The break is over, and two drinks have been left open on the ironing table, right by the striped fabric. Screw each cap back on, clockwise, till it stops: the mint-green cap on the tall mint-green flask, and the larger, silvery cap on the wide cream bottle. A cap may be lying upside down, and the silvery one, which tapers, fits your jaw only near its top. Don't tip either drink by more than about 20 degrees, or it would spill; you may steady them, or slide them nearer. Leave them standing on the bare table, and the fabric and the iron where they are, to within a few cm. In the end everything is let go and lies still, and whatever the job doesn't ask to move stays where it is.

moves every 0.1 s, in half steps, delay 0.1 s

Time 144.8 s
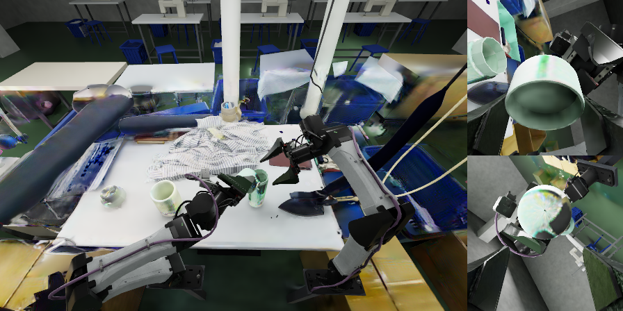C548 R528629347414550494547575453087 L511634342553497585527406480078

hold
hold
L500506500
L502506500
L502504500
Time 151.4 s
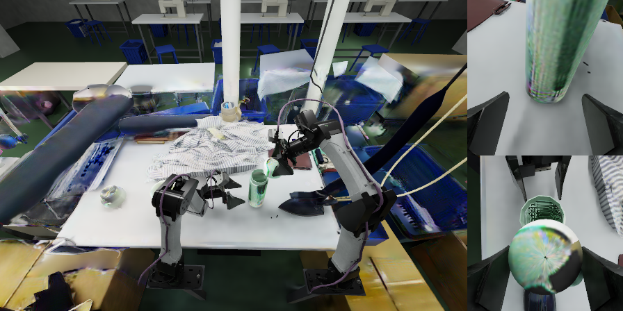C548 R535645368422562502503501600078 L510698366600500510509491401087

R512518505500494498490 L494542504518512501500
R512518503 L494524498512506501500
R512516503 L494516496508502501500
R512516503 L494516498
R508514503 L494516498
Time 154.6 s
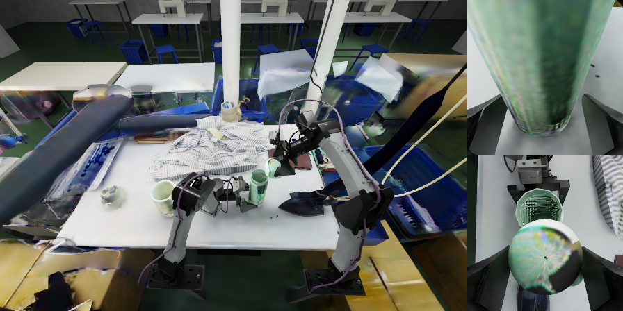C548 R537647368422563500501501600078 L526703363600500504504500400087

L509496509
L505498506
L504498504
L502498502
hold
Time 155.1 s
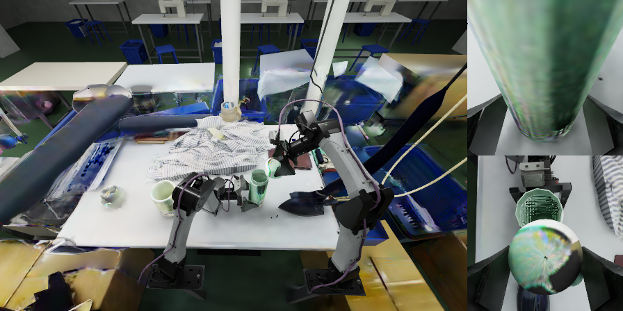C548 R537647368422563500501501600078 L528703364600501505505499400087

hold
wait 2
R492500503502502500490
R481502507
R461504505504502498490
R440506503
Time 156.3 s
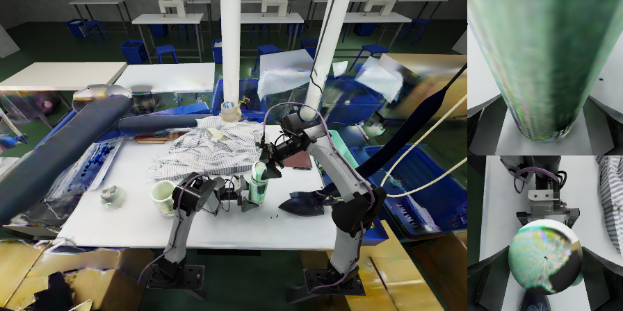C548 R523647365421562497497501600078 L528703364600501505505499400087

R495514512508504497490
R499524512506504495490
R501530510506504495490
R501526510508502497490
R501524508510502497490
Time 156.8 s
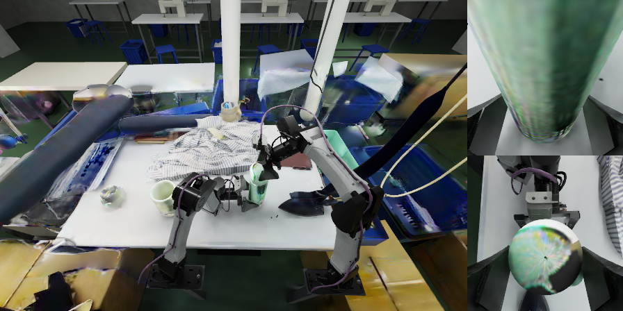C548 R522651366422562496497502600078 L528703364600501505505499400087

R502520504510502497490
R504516504512502497490
R506520498508502495490
R508526495505504492490
R510530495501504490490 L500498500500500500460
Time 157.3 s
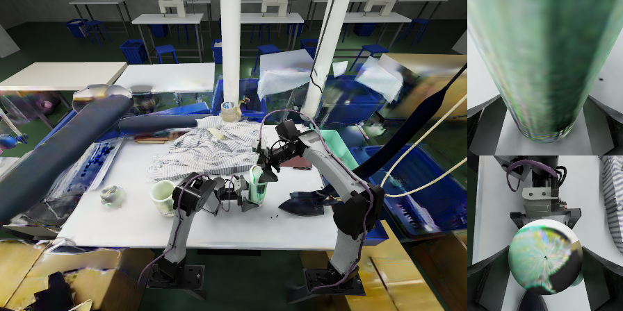C548 R522655366422562497497501600078 L528703364600501505505499400087

R513530493499504490490 L500498500500500500460
R513524493499504490490 L500498500500500500460
R513524493499504490490 L500498500500500500460
R513524493499504488490 L500498500500500500460
R513524493499504488490
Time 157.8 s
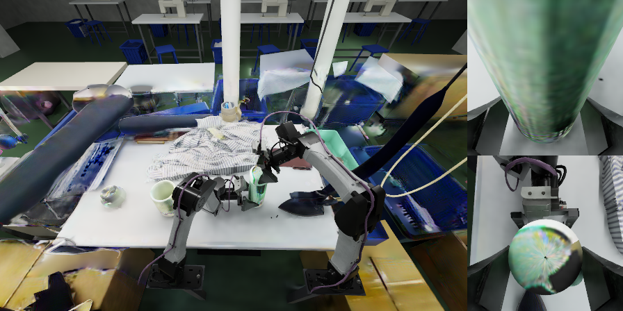C548 R522656366421562498497501600078 L528703364600501505505499400079

R513524493499504488490
R513524493499504488490
R510522495497504490490
R508522495497502490490
R508522497495502492490
R508520497495502492490
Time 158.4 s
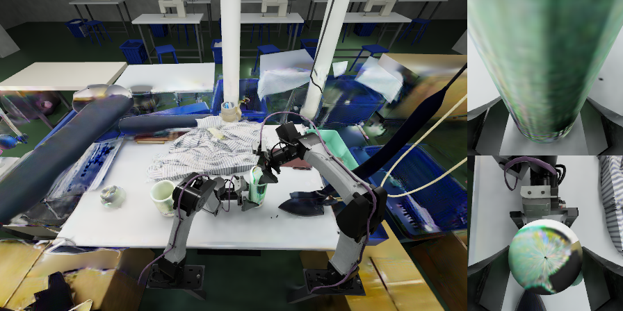C548 R522656366422562499498499600078 L528703364600501505505499400079

R508520497495502492490
R508520497495502492490
R508520497495502494490
R508520499495502494490
R506520498495502494490
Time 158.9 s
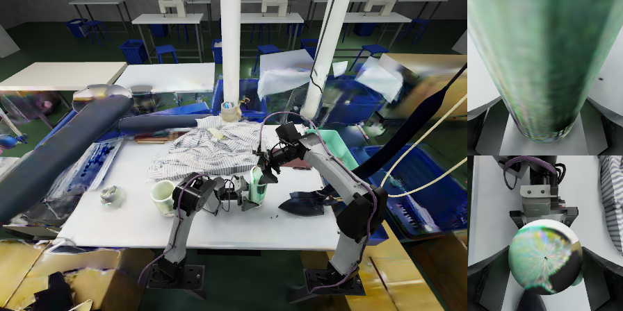C548 R522656366422563500498498600078 L528703364600501504504499400079

R506520498495502494490
R506520498495502494490
R506520498495502494490
R507518517495520494490
R507518535496540494490
R511514543496568496490
R514512549498590498490
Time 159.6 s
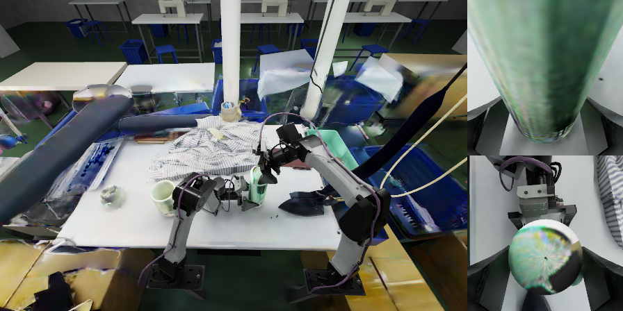C548 R522656366423563506507499600078 L528703364600501505505499400079

R521516542496604496490
R529520536494610496490
R536524529494612496490
R544528522495610494490
R547522518496610496490
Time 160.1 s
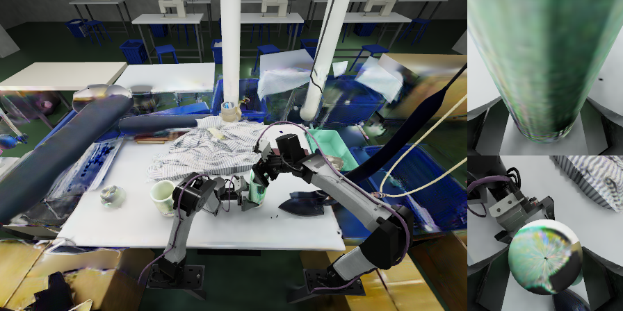C548 R524656368438563547559498581078 L528703364600501505505498400079

R549516514498608496490
R552514508498608496490
R554512504498608496490
R554514496498604494490
R553516492497600490490 L500498504
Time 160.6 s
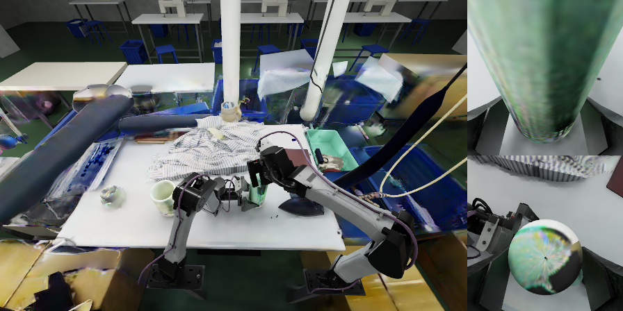C548 R526656368473561575594499534078 L528703364600501503503499400079

R541516491493586489490 L500498504
R529514488491574489490 L498498506
R512510495493550491490 L497498508
R500506506496534496490 L499500512500492500490
R503506508498522500490 L499500514500492500490
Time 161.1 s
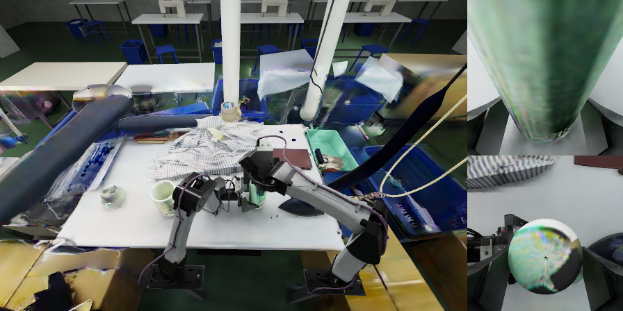C548 R527656367506562578600496495078 L528702362600501500500499400080

R505506508498514500490 L499500514502492500490
R505506508498512502490 L499500514502492500490
R505506508498512502490 L499500514502492500490
R505506508498512502490 L499500514502492500490
R505506508498512502490 L499500514502492500490
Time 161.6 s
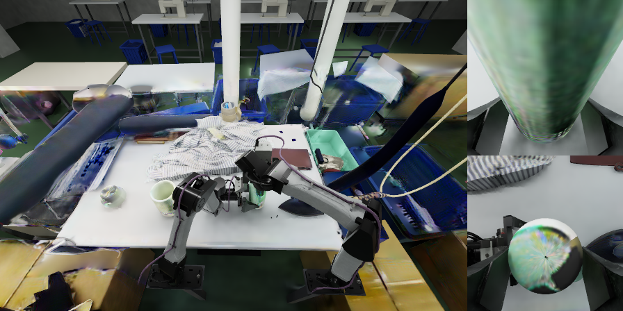C548 R526656367510562578600495491077 L528702362600501500500498400080

R505506506500510502490 L499500514502492500490
R504506504500506502490 L499500512502494500490
R502506502 L499500512504494500490
R500506502 L497500512504494500490
R500506502 L497500512502494500490
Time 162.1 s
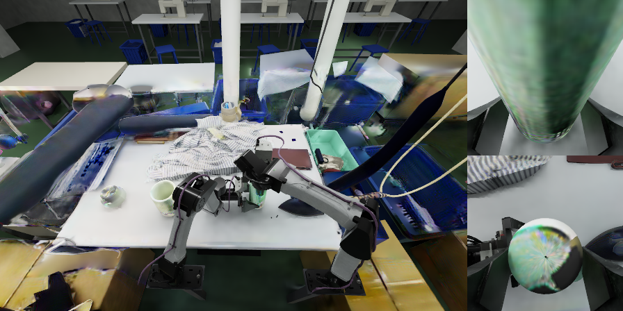C548 R527656367512562577599496488077 L528702362600501501501497400080

R498506502 L497500510
R498506502 L497500510
R498506502 L497500510
R498506502 L497500510
R498506502 L497500510
R498506502 L497500510
R498506500 L499500508
R496504500 L498500506
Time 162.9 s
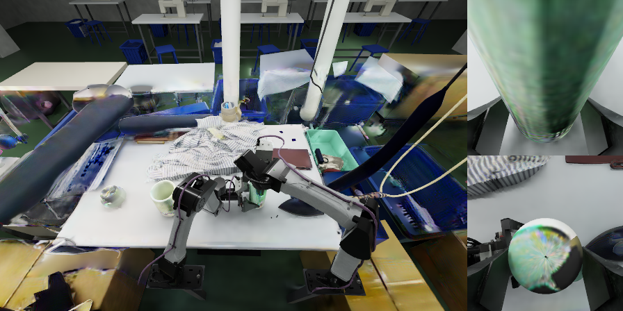C548 R527656367513562577599496487077 L528703363600501502502498400080

R496504500 L500500506
R496504500 L500500506
R496504500 L500500506
R496504500 L500500506
R496504500 L500500504
R496504498 L498500504
R496504498 L500500504
R496504498 L500500504
R496504498
R496504498
R496504498
R496504498
R496504498
R498502498500500500490
R500500500 L500500500
R500500498500500500514 L500500500500500500514
R500500498500500500510 L500500500500500500509
R500500498500500500509 L500500500500500500508
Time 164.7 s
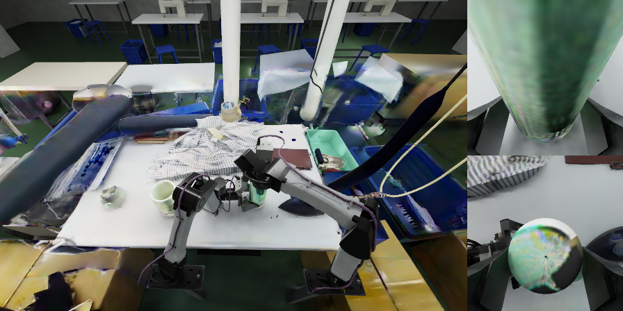C548 R528657368514562577599496486081 L528703365600501506506498400083

R496484500 L504500474500516500500
R494456502509496507500 L512500455500526500500
R494450504511496509500 L514500451500528500500
R500446496508496505500 L504498450502530500500
R505442490506498502500 L494496447502532500500
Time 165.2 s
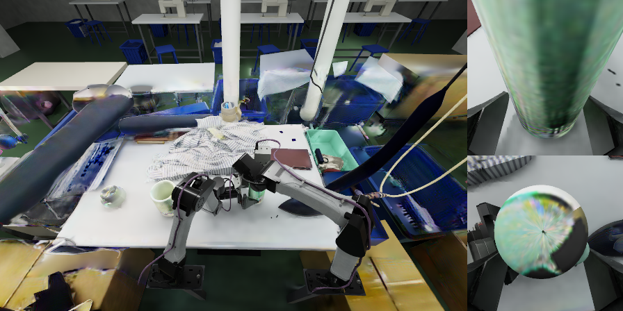C548 R528663367517565574598491485086 L527703370599501515516498401088

R506426480502496498500 L466494449502532500500
R508420471498496494500 L442494449500532500500
R483408461498482496500 L411500455496526502500
R458412454496468494500 L399502458492520501500
R408448448497436492500 L399494488482492503500
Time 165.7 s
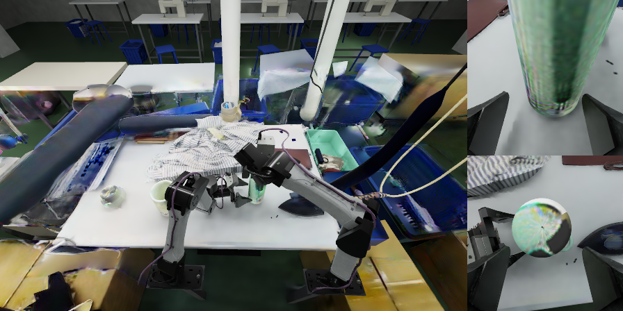C548 R527646365511563577599497488086 L516700371599501516516499401088

R368482449497410486500 L405486514472468504500
R341520453505396484500 L426478544463444505500
R323524462517394493500 L442482568455426506500
R319540475526408504500 L439482563453428510500
R316530487533422519500 L424484552453436514500
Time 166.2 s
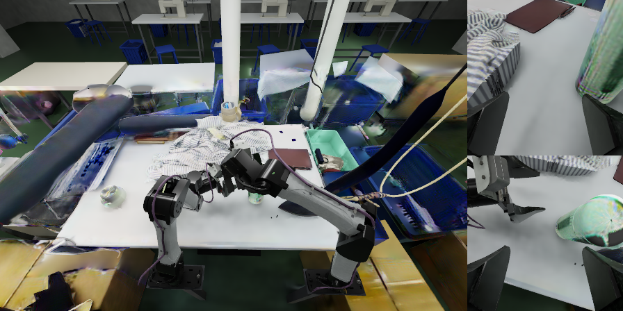C548 R504646355478565573592490537086 L497690385586503551552494415088

R323538500536442529500 L407468531461454517500
R329548506537456537500 L394450520470466520500
R341572509533466539500 L375446504474474522500
R349594510527472538500 L373448488476478522500
R359592503525472542500 L363468477472476520500
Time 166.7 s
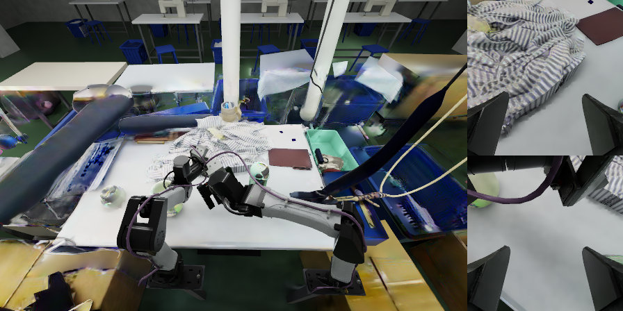C548 R477666353449551569577492563086 L470668396555515582584495445088

R366582497526468546500 L358486475468474518500
R375566488528462550500 L352510474463470511500
R377554482528456552500 L351524476463468507500
R387544477532450553500 L354540472462466503500
R396538474534444553500 L356544468462466499500
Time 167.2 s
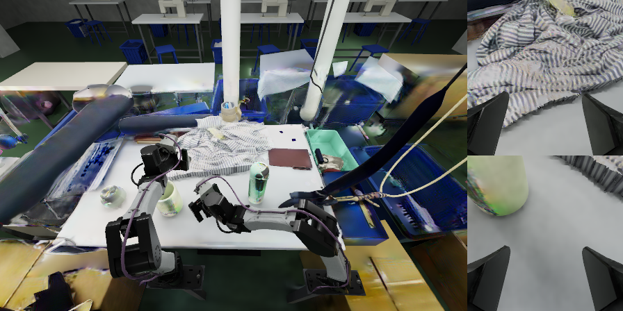C548 R461688353432537563568499574086 L436662396524529593597500475088

R420540471534446549500 L358552465464466495500
R440540469533450543500 L358566465462466493500
R470536479526464530500 L363586457461466487500
R487530489518476520500 L367592451461468485500
R493506493515486515500 L372588440463468483500
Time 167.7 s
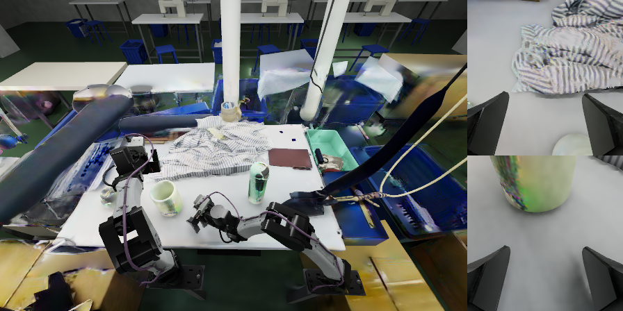C548 R450705348413519546547501588086 L395668387485548587599502516088

R493492493513490513500 L377584434465468481500
R495492494511492511500 L384582422466468479500
R496498494509492509500 L390584415468468477500
R498502494509494507500 L407582412470472476500
R498504494509494507500 L419580413474474474500
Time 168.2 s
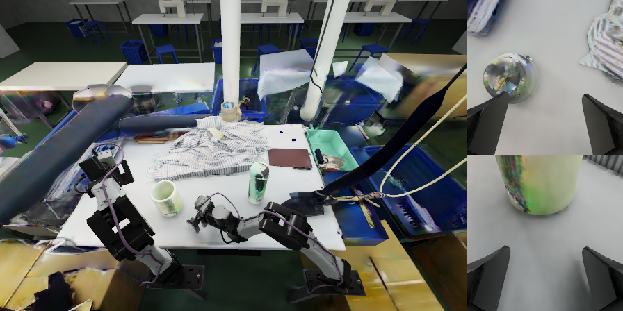C548 R450704348412515544545501589086 L366677371462562568589504546088

R500506496508496505500 L451566440484486475500
R498500498506496504500 L475552466492496477500
R498492500504498504500 L506542496498506480500
R498488502 L521534514501512482500
R500492502 L528532520501514482500
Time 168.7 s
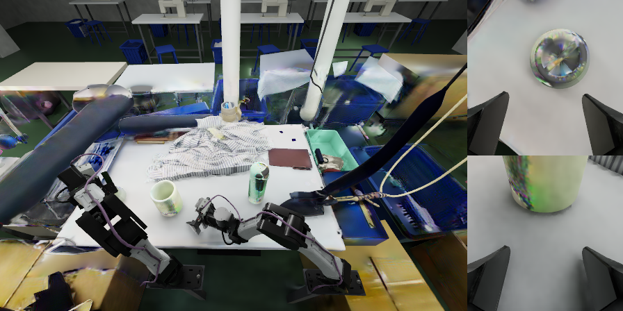C548 R449705347410512542543498590086 L352683357453570554580506560088

L528532520503516482500
L528532520503516482500
L528532522503516482500
L526528520503514482500
L524516520505514486500
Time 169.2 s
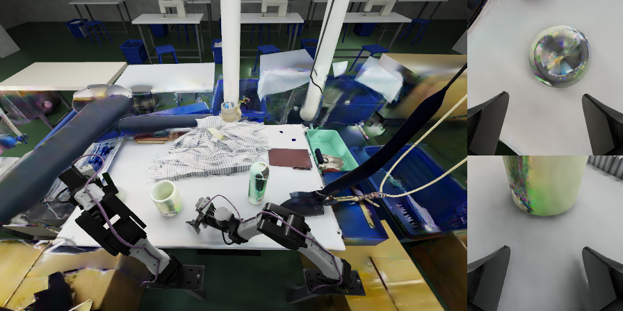C548 R449704347410510542543498590086 L353686357456572553580506560088

L521502518507512491500
L515496515508508495500
L509496513506506496500
L505496506
L502498504
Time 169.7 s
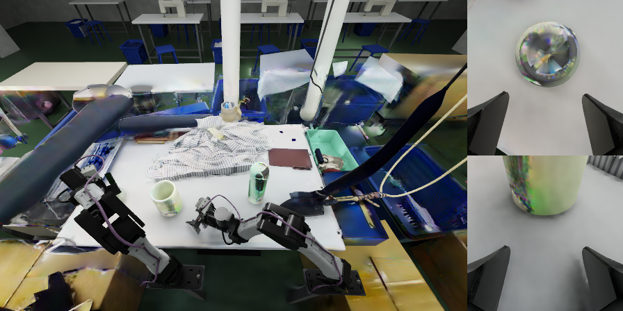C548 R449704347410511542543498590086 L355687359462573557583500556088

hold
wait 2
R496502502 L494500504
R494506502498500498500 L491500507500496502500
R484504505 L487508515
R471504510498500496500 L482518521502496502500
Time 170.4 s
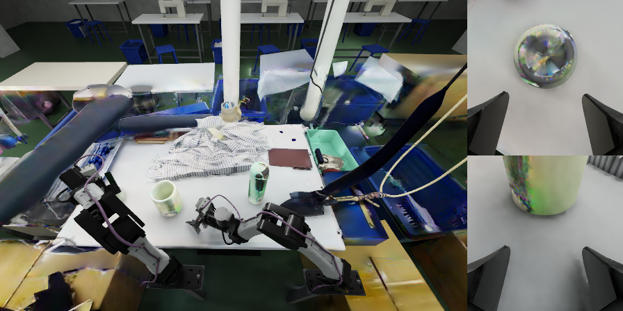C548 R449704347410511542543498590086 L355687360463572558584499555088

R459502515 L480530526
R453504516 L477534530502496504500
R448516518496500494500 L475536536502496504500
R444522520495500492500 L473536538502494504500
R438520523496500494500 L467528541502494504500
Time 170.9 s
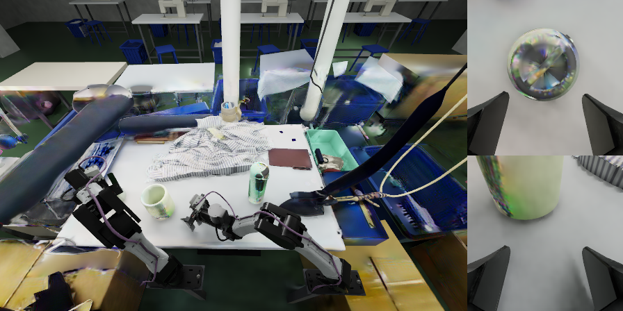C548 R441703351410511542543498590086 L353695365465574558584498554088

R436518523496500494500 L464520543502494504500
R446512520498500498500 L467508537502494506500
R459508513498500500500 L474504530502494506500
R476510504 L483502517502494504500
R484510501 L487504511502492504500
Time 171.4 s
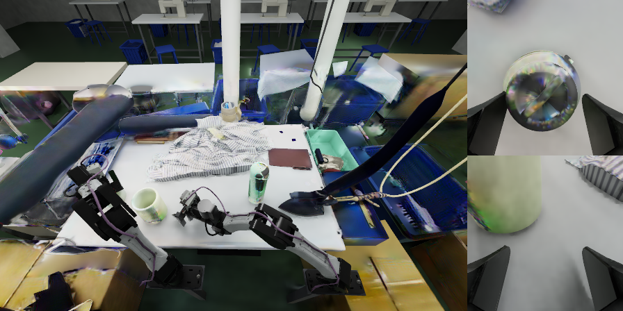C548 R432702355410510542543498590086 L349697370465574558585498553088

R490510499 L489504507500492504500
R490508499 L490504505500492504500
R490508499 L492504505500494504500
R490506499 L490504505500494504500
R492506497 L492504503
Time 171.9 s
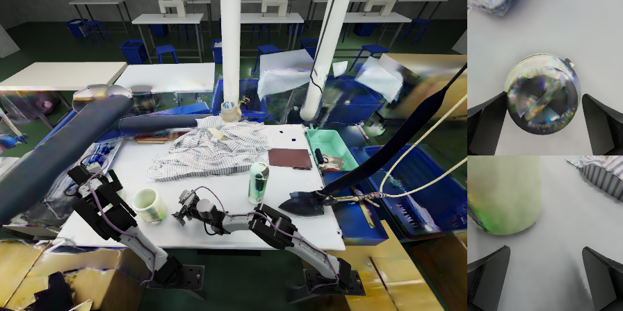C548 R431703356410510542543498590086 L349698371464573558584499554088

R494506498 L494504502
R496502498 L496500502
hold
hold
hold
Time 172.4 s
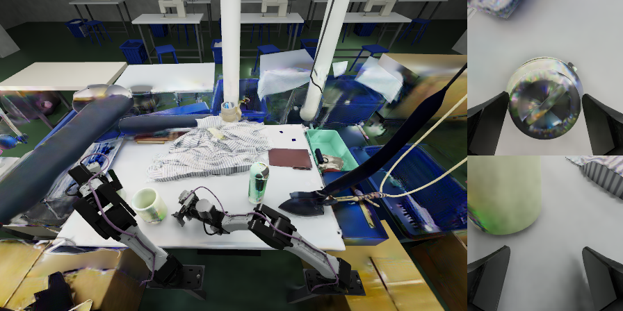C548 R431704356410511542543498590086 L348698372462573557583500556088

hold
R495500494500498500500 L498500498500492498500
R487502485 L494500496500486500500
R473506464500492498500 L493500493500476500500
R460512445498488496500 L491500493500468500500
R449520434498486494500 L497502492500468500500
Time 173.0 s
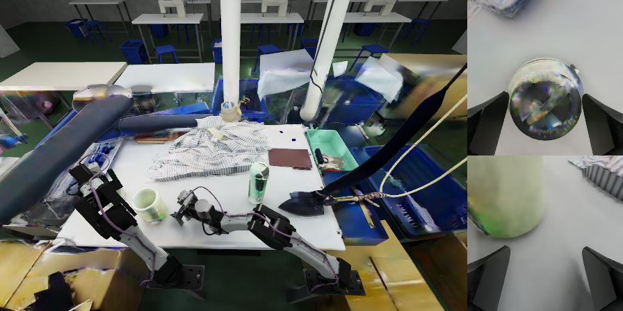C548 R428703354409510541541499591086 L347698372457573554578500563088

R443524435497486492500 L501502492500470498500
R441522459499490492500 L505504492500480498500
R443518485498494494500 L507506493498488498500
R456506502500498498500 L507504491498494500500
R469498506502498502500 L507504491
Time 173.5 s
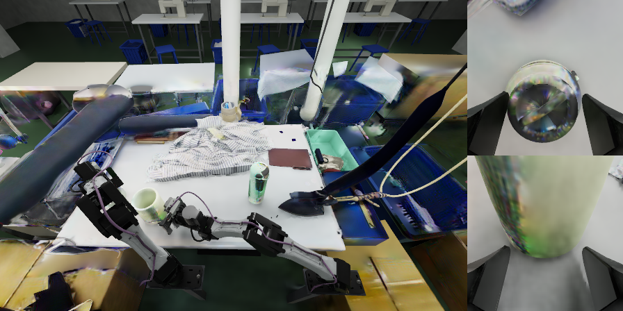C548 R416703347407510535535499593086 L347697372451572549571500571088

R486502501 L507506491
R494504500 L507506491
R498504498 L507506491
L507504491
L504498494
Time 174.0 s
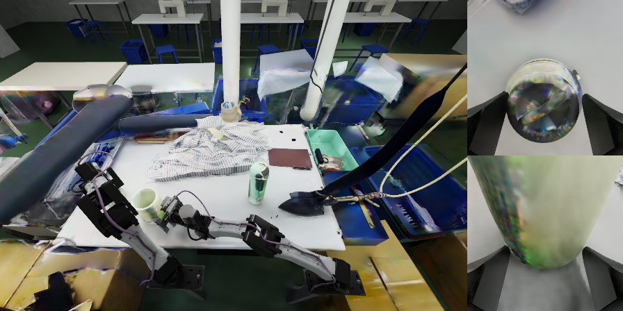C548 R413703347407509535535499594086 L347699372451573548570500572088

L502494498
L500490500
L500490500
L500490500
L500490500
L500490500
L500490500
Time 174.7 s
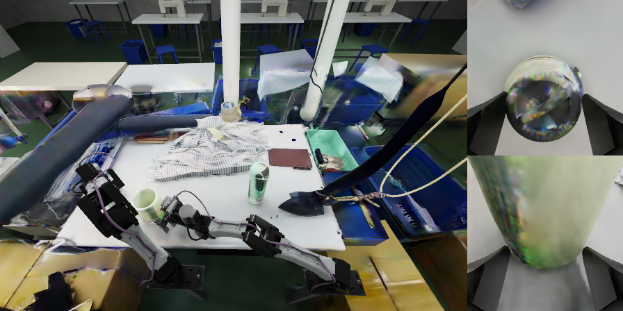C548 R413703347407509535535499594086 L347699371451573547570500572088

L500494500
hold
hold
hold
L500502500500500500460
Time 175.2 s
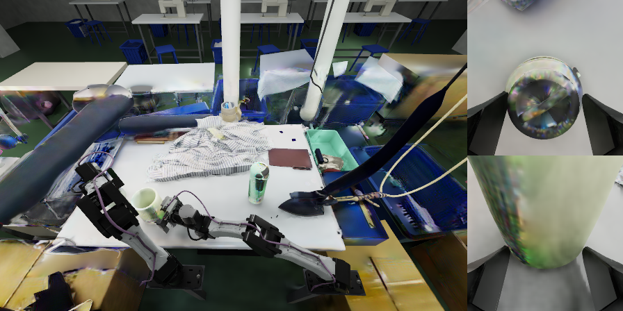C548 R413703347407509535535499594086 L347698371451573548570500572088

L500502500500500500460
L500502500500500500460
L500502500500500500460
L500500500500500500460
L504498494498500496490
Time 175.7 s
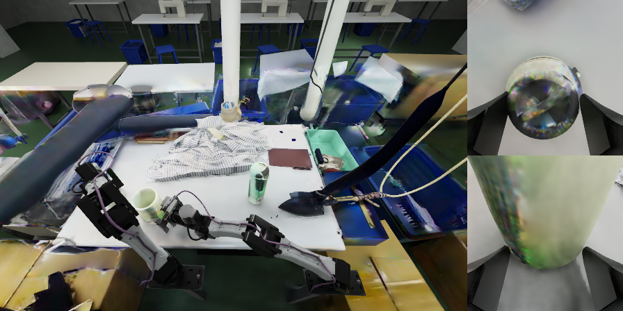C548 R413703347407509535535499594086 L347698371451573548570500572082

L509494491495500494490
L515466487493494489490
L519438484491488487490
L539398495495474486490
L554370508501462488490
L583358515505450488490
L599362512505444486490
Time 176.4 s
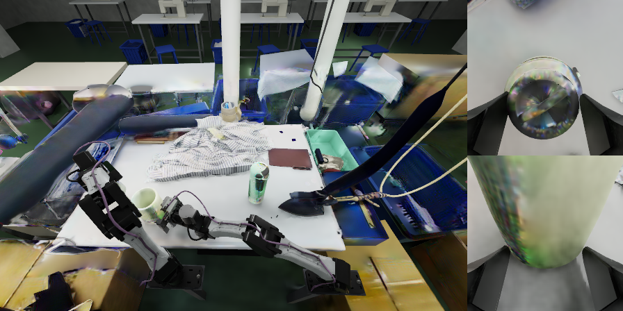C548 R413704347407509535535499594086 L353684373449575542562497579082

R500488500 L613372493505434484490
R498478500 L618376477505424482490
R498476502 L628396452501418488490
R498478502 L638410435496412494490
R498478500 L639456421482424505490
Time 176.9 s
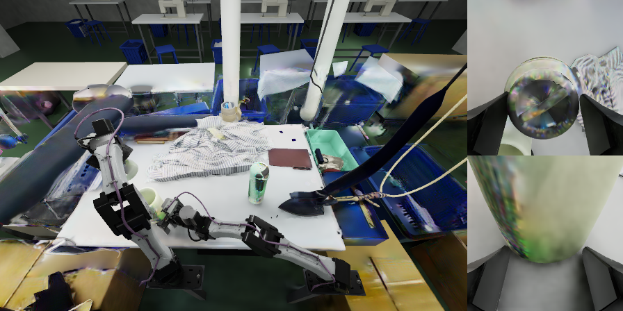C548 R414707347407511535535499594086 L377656380441575531531486594082

R498478500 L629490416469436514490
R498478502 L594514429467460513490
R498478502 L560516451471478514490
R498478502 L519512467479486510490
R498480500 L496510474483488509490
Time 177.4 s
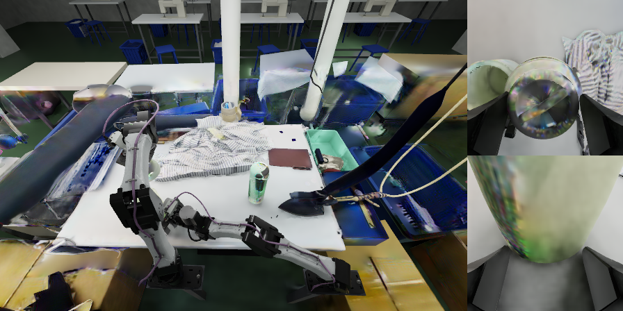C548 R414707347407511535535499594086 L402652375434574512510493599082

R498480500 L488512477483490507490
R498480500 L489512481484492505490
R498480500 L489512483484494505490
R498480502 L491512483482496505490
R498482500 L493512485484498503490
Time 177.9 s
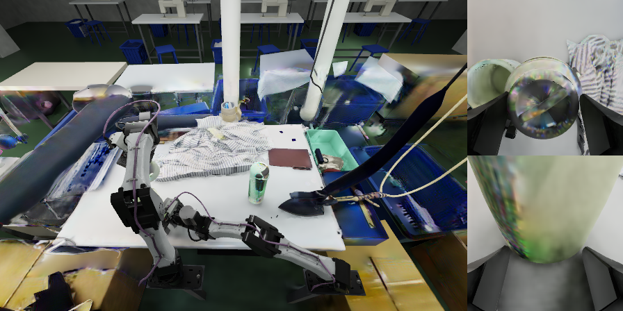C548 R414706347407510535535499594086 L402652373431572508506495600082

R500486500 L495506488490498501490
R500494500 L499500492
L498498496
R502508500
R502508500
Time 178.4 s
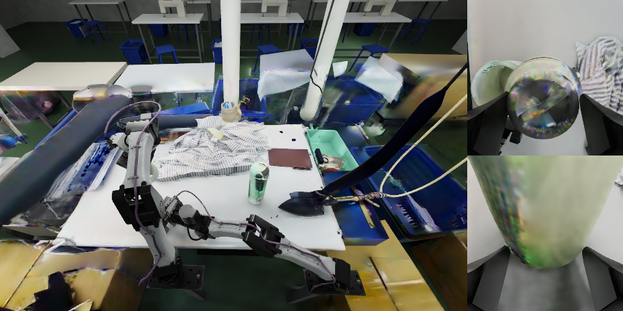C548 R413703347407509535535499594086 L401653372431572503505500600082

R500508500
R500508500
R500508500
R502506500
R502508500
R502506500
R500508500 L498500496502502500490
R502508500 L499500492
R500506500 L498500472504504500490
R500506500 L496494452508506503490
R500506500 L495486433510506503490
R500506500 L494478429514506503490
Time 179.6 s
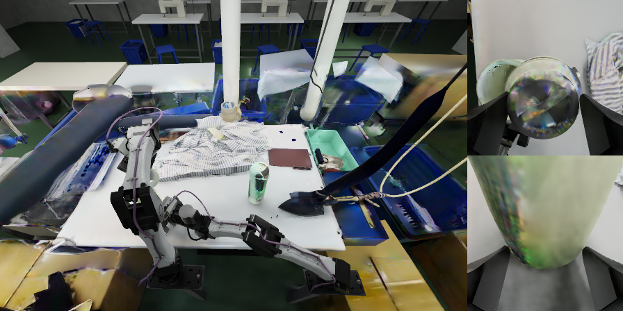C548 R413703347407509535535499594086 L401657366431572501505504600082

R500506500 L497486436514506503490
R500506500 L499500440510506503490
R500506500 L501504458508506501490
R500506500 L500500472508504501490
R500506500 L499500492508504501490
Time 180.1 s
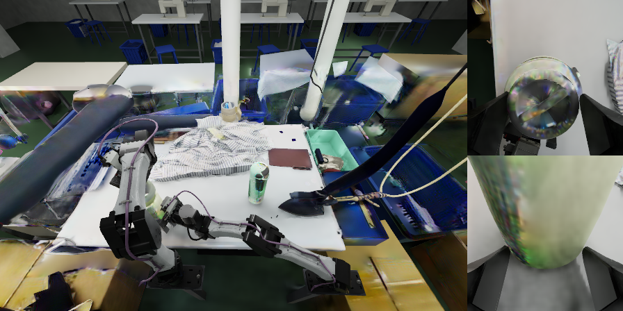C548 R413703347407509535535499594086 L401657352430571502506503600082

R500506500 L500502498508504501490
R500506500 L500508502508504501490
R498508500 L500514502510504501490
R498508502 L502516498508504499490
R496508502 L502518494504504498490
